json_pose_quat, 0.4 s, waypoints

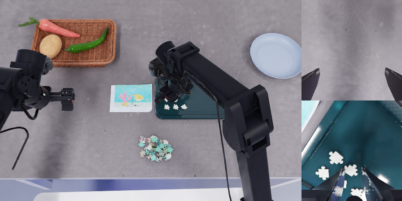R 383 -108 21, -1 -2 -100, 60 -80 1, 23. L 312 264 139, 24 0 -97, -1 -100 0, 87. Camera -4 -3 848, 41 -2 -91, -3 -100 1
{"right": {"position": [0.383, -0.108, 0.021], "rotation": [0.007, 0.949, 0.316, -0.007], "gripper": 0.023}, "left": {"position": [0.312, 0.264, 0.139], "rotation": [0.000, -0.993, 0.006, -0.118], "gripper": 0.087}}

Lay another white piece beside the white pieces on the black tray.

{"right": {"position": [0.224, -0.088, 0.032], "rotation": [-0.050, 0.994, 0.097, 0.001]}, "left": {"rotation": [0.001, -0.993, 0.006, -0.119], "gripper": 0.088}}
